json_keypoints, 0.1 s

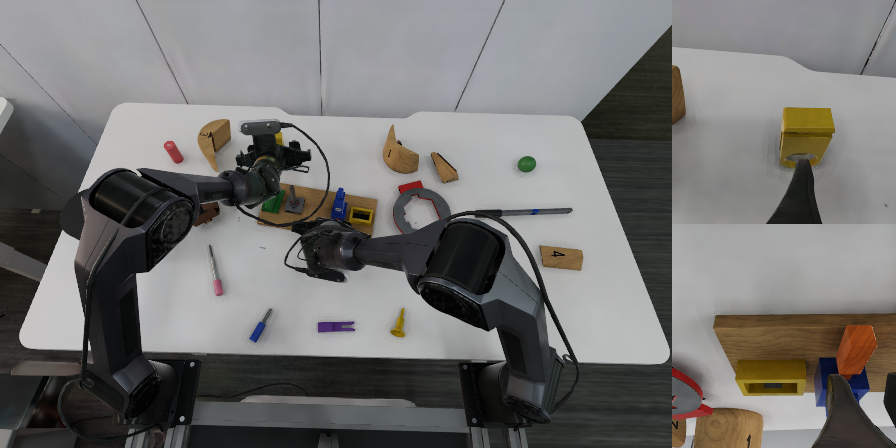R 326 -7 58, 58 -12 -80, 19 98 -1, 26. L 511 127 118, 85 -3 -52, 3 -99 10, 66. Camera -12 3 765, 44 -2 -90, 0 -100 2
{"right": {"points": [256.3, 7.8, 154.5, 321.7, -29.5, 58.3, 330.4, 15.2, 57.7]}, "left": {"points": [409.1, 129.9, 181.1, 512.5, 84.0, 122.5, 510.1, 169.1, 114.1]}}

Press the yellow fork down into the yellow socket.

{"right": {"points": [256.5, 7.6, 154.5, 321.8, -29.8, 58.3, 330.6, 15.1, 57.7]}, "left": {"points": [410.7, 138.7, 170.1, 515.3, 97.0, 110.3, 512.5, 183.3, 107.5]}}
